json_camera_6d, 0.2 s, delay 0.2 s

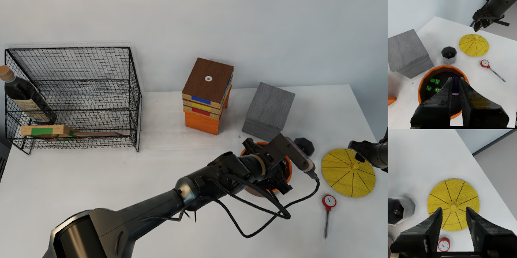R 476 81 739, 17 19 97, 89 40 -23, 40. L 206 79 654, 63 0 78, 52 74 -42, 9. Camera 792, 0 -50 -87
{"right": {"position": [0.476, 0.081, 0.739], "rotation": [0.431, -0.897, 0.100, 0.886, 0.400, -0.232], "gripper": 0.040}, "left": {"position": [0.206, 0.079, 0.654], "rotation": [0.579, -0.671, -0.464, 0.521, 0.742, -0.423], "gripper": 0.009}}

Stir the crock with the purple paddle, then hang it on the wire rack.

{"right": {"position": [0.476, 0.080, 0.739], "rotation": [0.431, -0.897, 0.100, 0.886, 0.400, -0.232], "gripper": 0.040}, "left": {"position": [0.212, 0.062, 0.658], "rotation": [0.479, -0.676, -0.560, 0.548, 0.729, -0.411], "gripper": 0.000}}
